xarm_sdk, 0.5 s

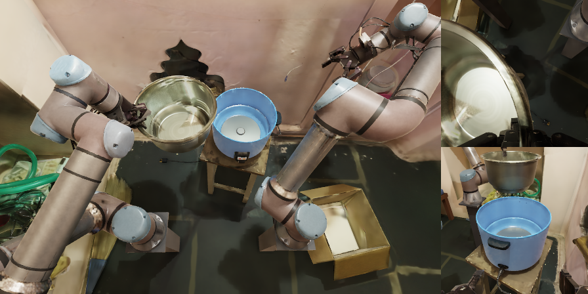R 557 -441 349, -20 78 -59, 97 25 0, 87. L 300 275 366, 13 -25 -96, -44 85 -28, 8. Camera -141 18 1049, 46 -2 -89, -2 -100 1
right.set_servo_cartesian([556.9, -440.6, 349.0, -179.8, -54.1, 104.3])
right.set_gripper_position(846)
left.set_servo_cartesian([299.7, 275.2, 366.1, -163.6, 0.2, -152.7])
left.set_gripper_position(80)

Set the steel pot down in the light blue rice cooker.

right.set_servo_cartesian([556.9, -440.6, 348.8, -179.9, -54.1, 104.4])
right.set_gripper_position(850)
left.set_servo_cartesian([313.9, 104.2, 440.6, -163.2, -0.1, -132.9])
left.set_gripper_position(0)
